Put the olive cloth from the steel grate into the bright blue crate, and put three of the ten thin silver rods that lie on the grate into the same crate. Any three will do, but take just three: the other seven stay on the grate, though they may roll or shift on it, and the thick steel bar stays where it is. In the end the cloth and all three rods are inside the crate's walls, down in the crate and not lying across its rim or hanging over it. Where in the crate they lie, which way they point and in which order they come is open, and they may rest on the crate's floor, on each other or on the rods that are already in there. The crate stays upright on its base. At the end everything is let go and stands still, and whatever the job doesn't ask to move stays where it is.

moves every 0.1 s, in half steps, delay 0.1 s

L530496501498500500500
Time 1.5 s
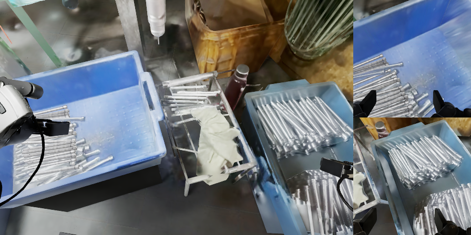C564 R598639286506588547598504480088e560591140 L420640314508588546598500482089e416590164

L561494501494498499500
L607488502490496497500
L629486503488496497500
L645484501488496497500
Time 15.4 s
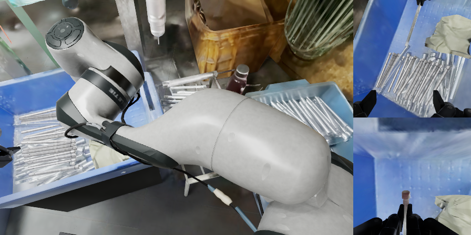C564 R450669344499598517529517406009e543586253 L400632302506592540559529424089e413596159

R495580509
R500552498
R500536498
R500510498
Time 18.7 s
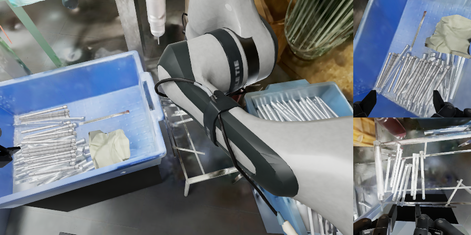C564 R516642345497599517520517403032e562565223 L400632302506592540559529424089e413596159

R578582567488514499500
R551598573486516500500
R539602574486518498500
R528592565488516497500
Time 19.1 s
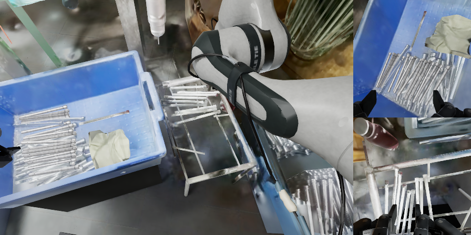C564 R532660358498600508509508401032e565571238 L400632302506592540559529424089e413596159

R523582558490514497500
R517552540492510497500
R511536529494506499500
R503512512
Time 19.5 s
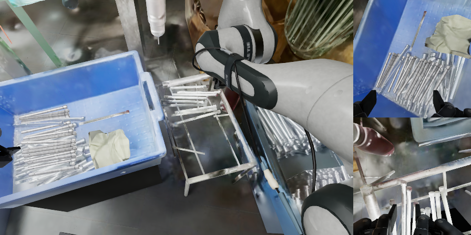C564 R537676369500600500499500400032e566581254 L400632302506592540559529424089e413596159

hold
hold
hold
hold
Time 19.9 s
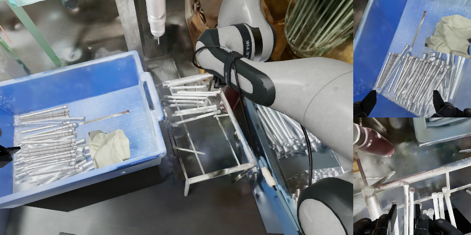C564 R537676370500600500499500400032e566582256 L400632302506592540559529424089e413596159

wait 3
R500526500
R500552502
R500566504
R500558504
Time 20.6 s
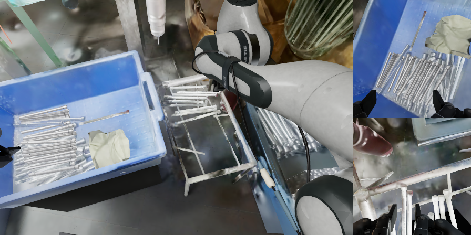C564 R537685370499600499499499400032e566583257 L400632302506592540559529424089e413596159

R500538502
R500532502
R500524504
R500516502
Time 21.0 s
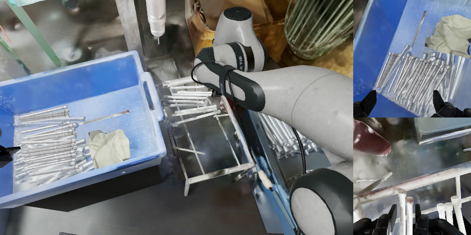C564 R537692370499600500499500400032e566585259 L400632302506592540559529424089e413596159

R500506502500500498467
R500506502500500498467
R500504502500500500470
R500502502500500500478
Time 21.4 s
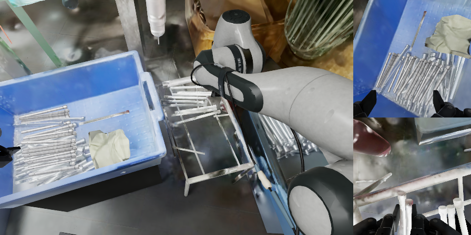C564 R537693369500600499499499400021e566586260 L400632302506592540559529424089e413596159

R500502502500500500479
R500502502500500500479
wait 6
R500474500
R502448498502498500490
R506402481506494499490
R508376463508490501490
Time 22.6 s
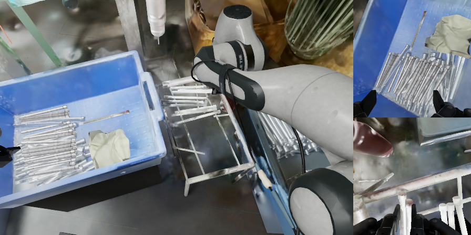C564 R537687370500600501500501400020e566584257 L400632302506592540559529424089e413596159

R512366448510488503490
R514370446512486503490
R512372444514486502490
R507372441512486503490
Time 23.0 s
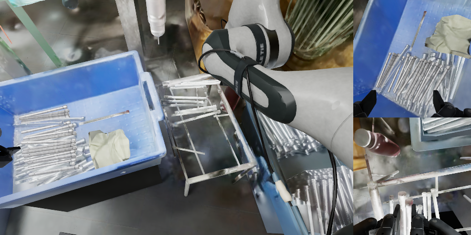C564 R540657361499599511510511401020e566571238 L400632302506592540559529424089e413596159

R475384438512486503490
R447396440510486501490
R399438443508488499490
R380468451504492500490
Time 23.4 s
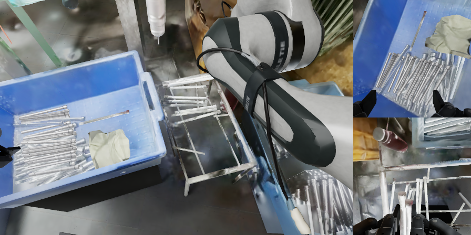C564 R532638351497598518519519404020e564564223 L400632302506592540559529424089e413596159

R369494461502494500490
R374496468
R372494469504498500490
R369494467502496498490
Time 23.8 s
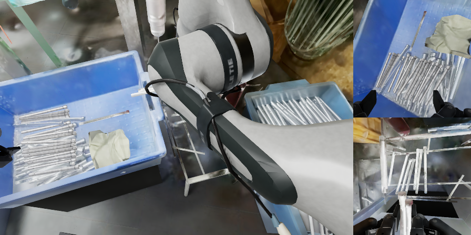C564 R501636342496598520524520405020e560565222 L400632302506592540559529424089e413596159

R371496467502496498490
R372494469502496498490
R374502470
R372508470502496498490
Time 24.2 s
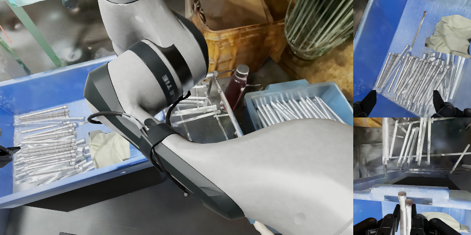C564 R473636335496598521527522406020e554568229 L400632302506592540559529424089e413596159

R392542488501496494490
R412572504499498492490
R450602522499500490490
R473604531499502492490
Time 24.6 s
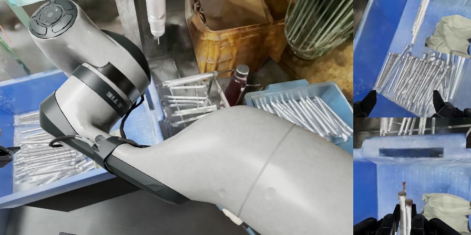C564 R456649334500598521530520407020e546575239 L400632302506592540559529424089e413596159

R491600529499502492490
R491596523499500494490
R493586513
R499576506
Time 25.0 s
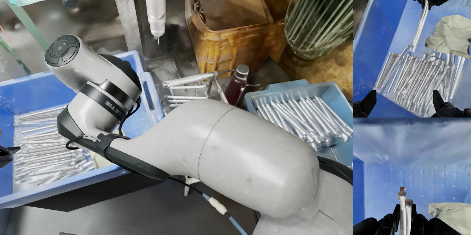C564 R453675339505598519531516406020e540584250 L400632302506592540559529424089e413596159

R502550500
R500534498
R498508498
hold
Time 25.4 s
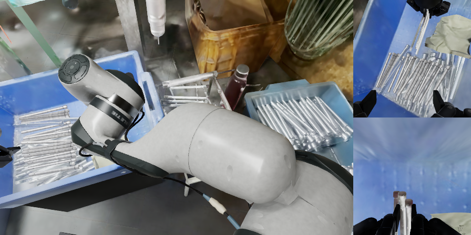C564 R453684340505598519531517406020e539586252 L400632302506592540559529424089e413596159

R502492498
R502492498
R502492498
R502494498
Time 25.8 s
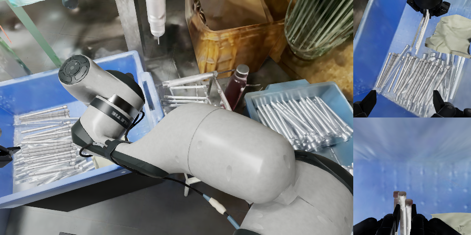C564 R453683340505598520531517406020e539586252 L400632302506592540559529424089e413596159

hold
hold
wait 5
R500502500500500498515
R500502500500500498515
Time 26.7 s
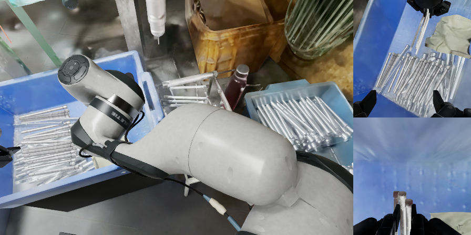C564 R453683339506598520531517406020e539586251 L400632302506592540559529424089e413596159

R498472500500500500515
R500442502500500500509
R505402487500500502524
R507384475500500504524
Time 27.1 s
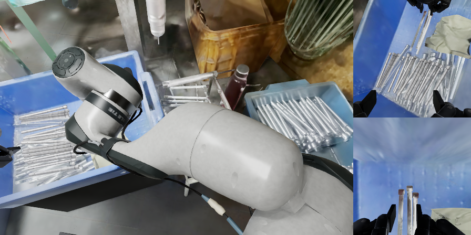C564 R453671339505598521530518406035e540582247 L400632302506592540559529424089e413596159

R512378462501498506524
R517382458501498508516
R514398460501500508507
R514410464501500506500
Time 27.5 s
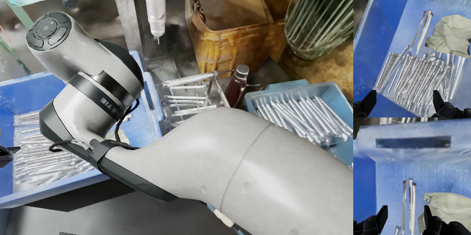C564 R455648333500598522530521407060e545575239 L400632302506592540559529424089e413596159

R507442477
R506462485498500504500
R501488494
hold
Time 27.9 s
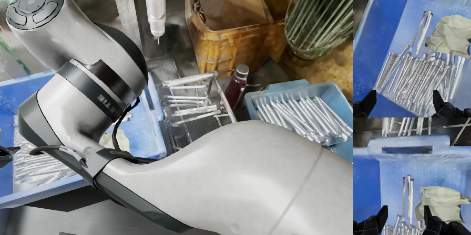C564 R456635328496597522529522407060e548570232 L400632302506592540559529424089e413596159

R500506500
R500506500
R500504502
hold
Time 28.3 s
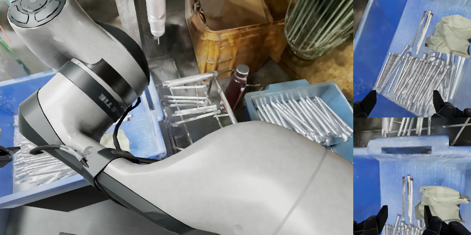C564 R456636328496598522529522407060e548570232 L400632302506592540559529424089e413596159

hold
hold
hold
hold
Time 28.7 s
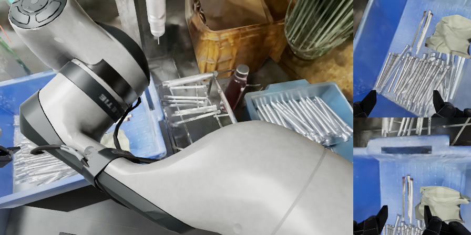C564 R456636328496597522529522407060e548570232 L400632302506592540559529424089e413596159

hold
hold
hold
hold
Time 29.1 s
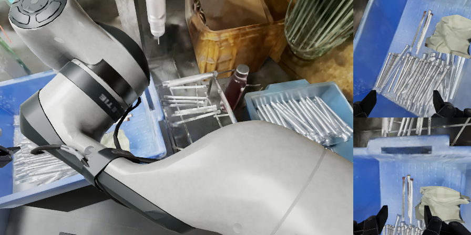C564 R456636328497597522529522407060e548570232 L400632302506592540559529424089e413596159

hold
hold
hold
hold
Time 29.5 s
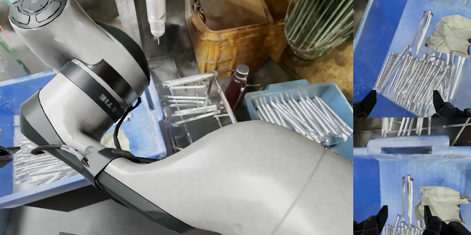C564 R456636328497597522529522407060e548570232 L400632302506592540559529424089e413596159

done
